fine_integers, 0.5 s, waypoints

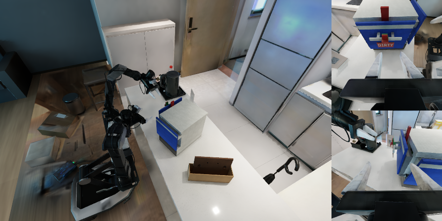R 247 -52 260, 88 44 -18, 44 -90 0, 101. L 386 99 266, 30 -87 -40, -95 -32 -2, 50. Camera 87 -825 1055, 27 66 -70, 93 -38 0
24697,-5217,26043,-21543,-5050,-17961,10089,38573,9945,26555,17832,-13003,11794,4976

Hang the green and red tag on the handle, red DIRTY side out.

done
